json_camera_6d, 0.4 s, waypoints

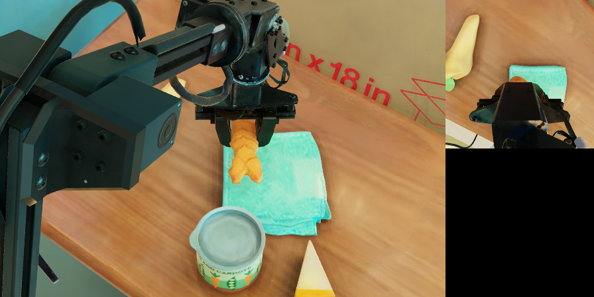R 21 -17 684, -2 58 82, 100 -1 4, 25. Camera 606, 0 -56 -83
{"arm": {"position": [0.021, -0.017, 0.684], "rotation": [-0.031, -0.816, 0.577, 0.999, -0.012, 0.036], "gripper": 0.025}}

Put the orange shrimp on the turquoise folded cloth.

{"arm": {"position": [0.023, -0.013, 0.689], "rotation": [-0.040, -0.821, 0.570, 0.999, -0.025, 0.034], "gripper": 0.000}}
